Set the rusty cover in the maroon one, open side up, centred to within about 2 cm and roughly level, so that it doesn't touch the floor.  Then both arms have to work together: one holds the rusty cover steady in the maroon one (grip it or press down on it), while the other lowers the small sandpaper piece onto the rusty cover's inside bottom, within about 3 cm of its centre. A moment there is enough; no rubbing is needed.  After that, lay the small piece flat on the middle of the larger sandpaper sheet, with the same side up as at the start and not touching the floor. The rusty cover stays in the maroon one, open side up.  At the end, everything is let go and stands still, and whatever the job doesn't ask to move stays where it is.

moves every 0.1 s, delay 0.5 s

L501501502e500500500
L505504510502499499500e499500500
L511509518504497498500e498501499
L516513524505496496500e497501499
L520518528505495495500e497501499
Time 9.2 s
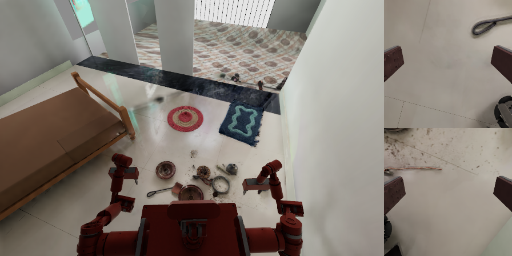C547 R605775354502600498600498503094e634746321 L398774371499600496600501503094e396747330

L524521531505493494500e496501499
L527524533505491493500e496501499
L530527533505490492500e496501498
L531529532505489491500e495502498
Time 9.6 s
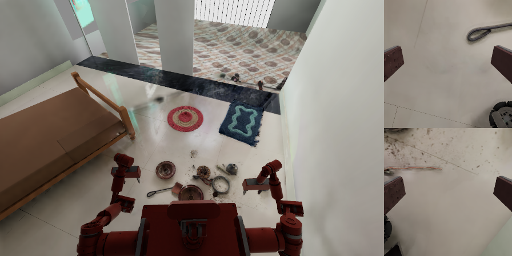C547 R605775354502600498600498503094e634746321 L403778377503600500600497507094e396747330

L531529530504488490500e495501498
L529528527503487490500e495501498
L527528524503487490500e495502497
L524526522503487490500e496502497
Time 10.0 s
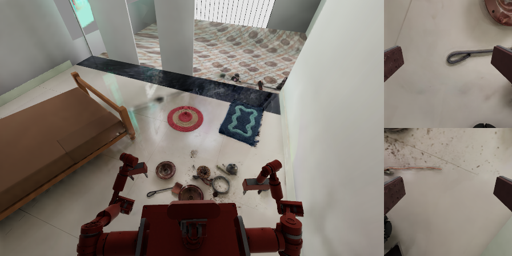C547 R605775354502600498600498503094e634746321 L414788390512599508597487520094e394747329

L520524519502488491500e496501498
L516520516501489492500e497500499
L512516513501491493500e497501499
L508511510502493495500e498501498
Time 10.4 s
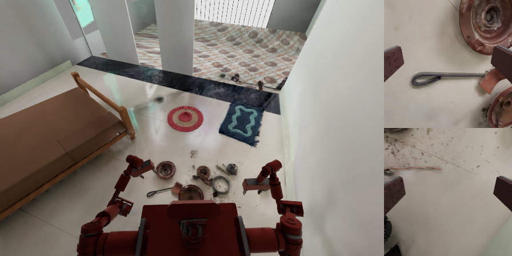C547 R605775354502600498600498503094e634746321 L427801402524596515588472538094e393748328

L504505506501496498500e498501499
L502501503e500499501
L501499503
L501498503
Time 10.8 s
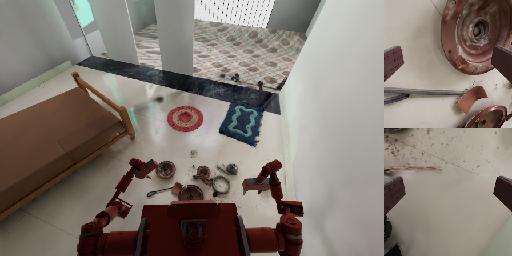C547 R605775354502600498600498503094e634746321 L434811408532592521577461552094e391748327

L501498503
L501498503
L500498503
L500498502
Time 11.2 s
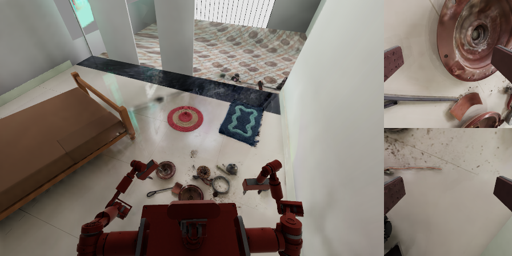C547 R605775354502600498600498503094e634746321 L435813408533592522574460555094e391749327

L500498502
L500498503
L501498503
L501497503
L501497503
L501498503
L500498502
L500498502
L501498503
L501498503
L500498502
L500498502
L501498503
L501498503
L500498503
L500498503
L501498503
L501498502
L500498502
R499501500e500500500 L500498503
R497502502500497501500e499500500 L501498503
R494503503499493502500e498501501 L501498503
R491506504499490503500e498501501 L501498502
R488508506499487504500e498501500 L500498502
R485509507499485504500e497501501 L500498503
R482511507499483505500e496502501 L501498503
R480512508499481506500e495503501 L501498502
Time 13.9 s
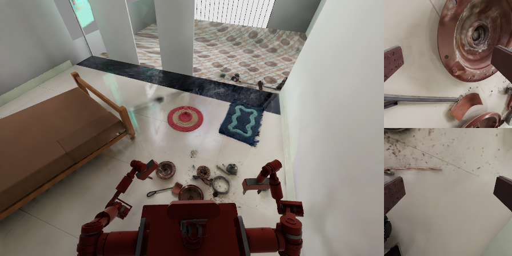C547 R604776355500600498600500507094e634746321 L434813409533592522574461555094e391748327

R478513508500480507500e495503501 L500498502
R476515508500478508500e495503500 L500498503
R476516508500477508500e495503501 L501498503
R475517509501477508500e494503501 L501498503
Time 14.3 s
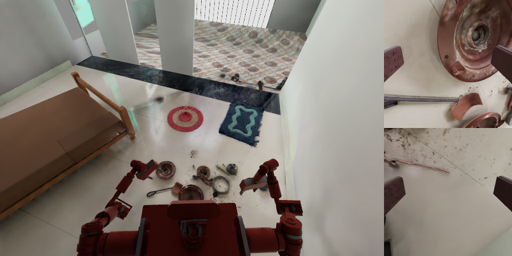C547 R598780358494600496595506530094e633747322 L434813409533592522574461555094e391748327

R474518508502477509500e494503501 L501498503
R473518508503477509500e494503501 L501498503
R473518508503478509500e494503501 L500498502
R474519507504478509500e494503501 L500498502
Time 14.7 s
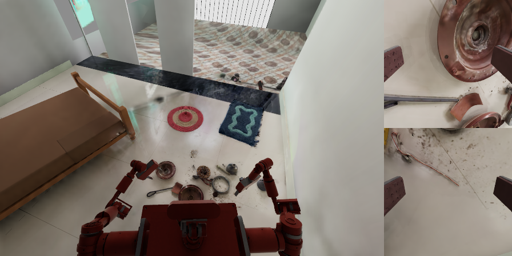C547 R588786361485599492579517559094e631748322 L434813409533592522574461555094e391748327

R475519506505478509500e494503500 L500498502
R477519506505480508500e494503501 L500498502
R478519507505481508500e494502502 L501499502
R479519506506481508500e494502501
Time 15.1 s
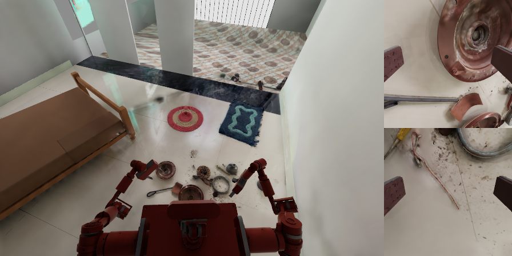C547 R577794365475596489551523583094e628749323 L435813409533592522574460555094e391748327

R481519506506483507500e494502501 L500499501
R483518506506485506500e494502501 L500498501
R485516506506486506500e495502501 L500498502
R487515505506487505500e496502501 L500499502
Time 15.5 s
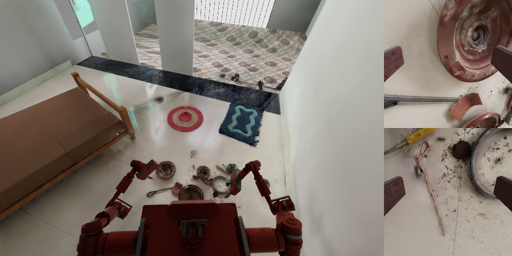C547 R567802367467593487520520596094e626750323 L435813409533592522574460555094e391748327

R489514504506489504500e496501500
R491513504505490504500e496501500 L501499501
R493511504504492503500e497501501 L501499501
R494509503503494502500e498501501 L501499502
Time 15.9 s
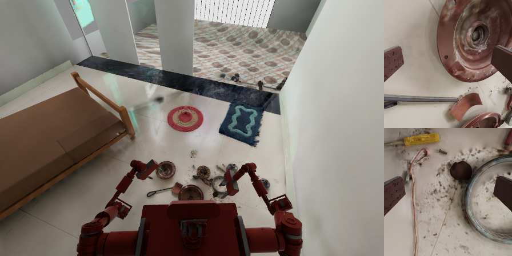C547 R559810370460591487494512599094e623751323 L435813409533592522574460555094e391748327

R496506502503495502500e498501500 L500498502
R498503501502497501500e499501499 L500498501
Re500500500
L500499502
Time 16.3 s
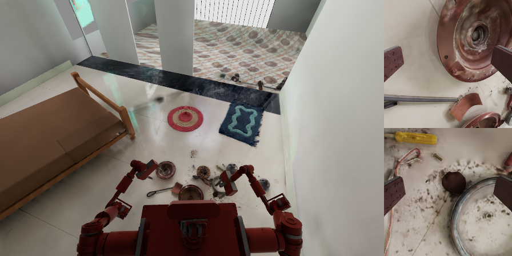C547 R555815372457589488479503598094e622752323 L435813409533592522574460555094e391748327

L501499502
L501499502
L500499502
L500498501
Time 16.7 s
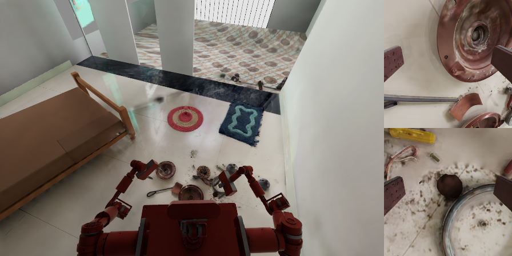C547 R554817372456589488474500597094e621752323 L435813409533592522574460555094e391748327

L501498501
L501499502
L500499502
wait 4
R499501500500499500500e499500501
R497502498501494499500e496499504
R495503497503487498500e492497508
R493504496504481498500e489495512
R492505496504477497500e486493515
R493505496505473496500e483492517
R495504497506471496500e482491517
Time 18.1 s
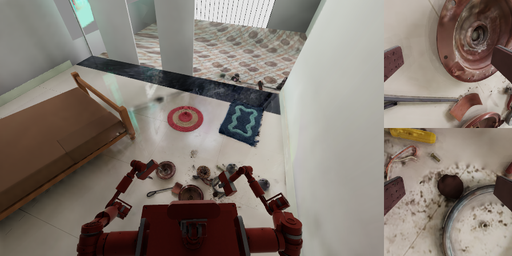C547 R553817372457589487470500596094e620751325 L435813409533592522574460554094e391748327

R497503498505470496500e481489518
R500502500504469496500e480487519
R502501502504470496500e481487517
R503500503503473495500e482487515
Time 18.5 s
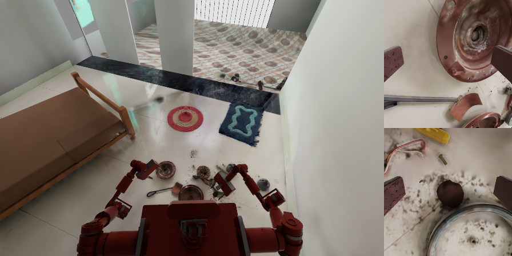C547 R551819370466592480440495580094e615749330 L435813409533592522574460554094e391748327

R505498504502476495500e483488513
R505497505502480496500e487490510
R504498505501485497500e491492507
R503498503501491499500e495495504
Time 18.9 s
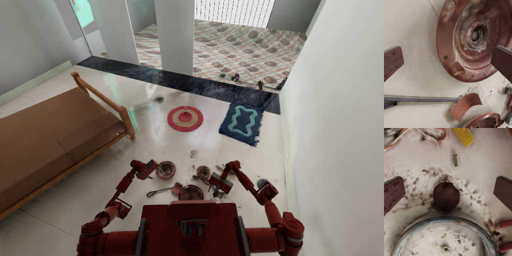C547 R551821369482595475411495544094e607744337 L435813409533592523574460554094e391748327

Re500499501
hold
hold
hold
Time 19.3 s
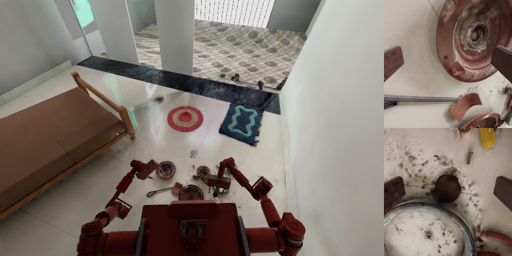C547 R553820371495596474401500516094e601740341 L435813409533592523574460554094e391748327

hold
R499503499499500500460 L500504501500500500460
R499506498498499500460 L500507503500500499460
R499506497497498500468 L501509504500500499468
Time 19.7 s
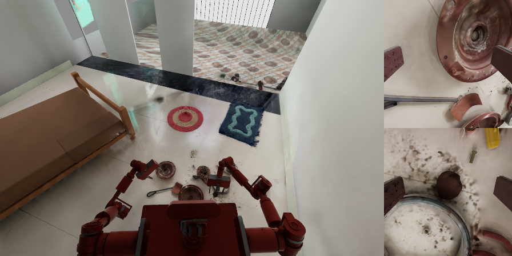C547 R553820371496597474401499513094e600739342 L435813409533592523574460554094e391748327

R499506497497498500488e486505496 L502509504500500500488
R499505498e486507494 L501507503
R499506497498499500500 L501506502
R499505499498498500500 L502506502
R499505499 L502506502
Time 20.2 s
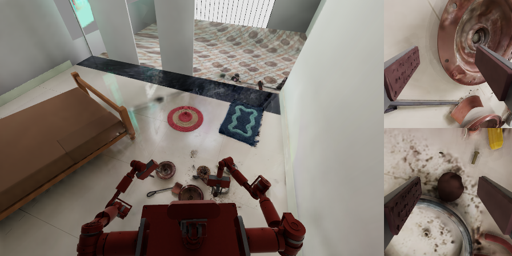C547 R553822370497596471401500511049e598740341 L434815410533592523574460554049e391748327

R499504499499498500500 L501506502
R499503500 L501503501
R499502500 L501502502
R500503500 L502504502
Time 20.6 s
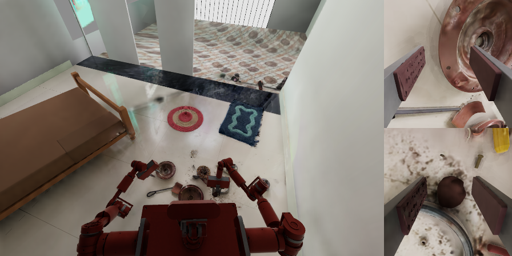C547 R553824369498595468400500509046e594741340 L434818411533592523574460554047e392748328

R500503500 L502504501
R500503500 L501504501
R500503500 L501503501
R500502500e493501498 L501503501
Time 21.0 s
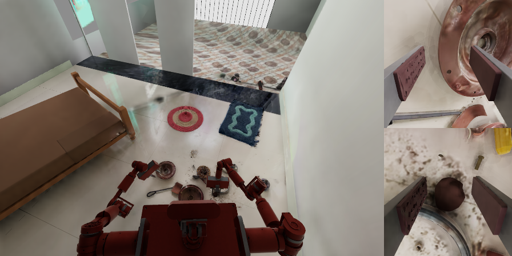C547 R553825369498595468400500507046e592740341 L435820412533592523574460554047e393748329

R499502499499500500500e493501498 L501502501
R499502499 L501502501
L501502501
R500501500
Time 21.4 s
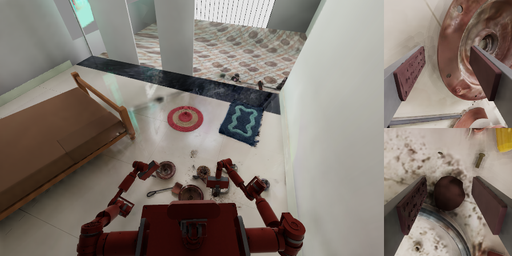C547 R553826370498595468400500507046e591741341 L435822412533592523574460554047e394747329

R500502500 L501502500
L501502501
R500502500 L501502501
L501502501
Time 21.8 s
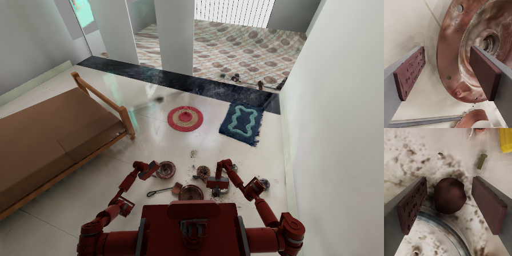C547 R553827369498594467400501507046e590741340 L436823413533592523574460554047e395747329

R499502500 L501502500
L500502500
R500501500 L500502501
R500502500 L501502501
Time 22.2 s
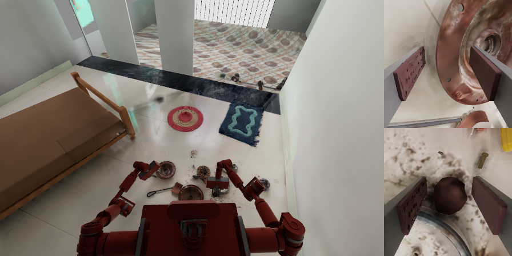C547 R553828369498594467400501507046e590741340 L436823413533592523574460554047e395747330

L501502500
hold
hold
hold
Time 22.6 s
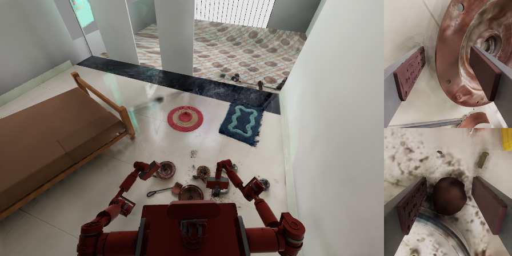C547 R553829369498594467400501507046e589741340 L436824413533592523574460554047e396747330

hold
R500500500500500500460 L500500500501500500460
R500500500500500500460 L500500501501500500460
R500500500500500500470 L500500500500500500469
